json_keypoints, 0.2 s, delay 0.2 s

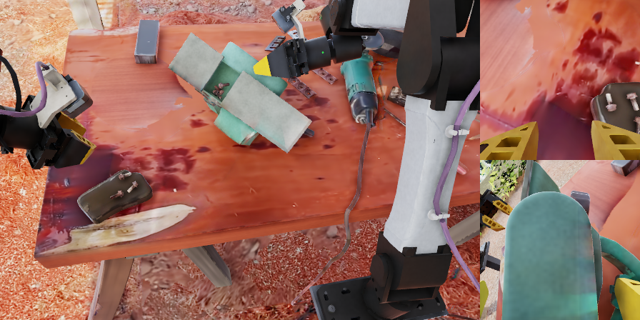R 433 -194 130, 10 94 -33, 74 -29 -61, 93. L 320 139 92, 31 -65 -69, -90 -43 0, 36. Camera -85 -13 557, 57 -18 -80, -19 -98 9
{"right": {"points": [420.6, -306.3, 169.6, 391.3, -177.0, 164.7, 474.4, -210.1, 95.7]}, "left": {"points": [282.5, 216.9, 174.6, 294.4, 126.5, 91.7, 345.4, 150.7, 91.8]}}

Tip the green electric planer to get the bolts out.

{"right": {"points": [420.6, -306.3, 169.6, 417.3, -187.4, 143.1, 448.4, -199.8, 117.3]}, "left": {"points": [282.5, 216.9, 174.6, 294.8, 126.7, 91.7, 345.0, 150.6, 91.8]}}
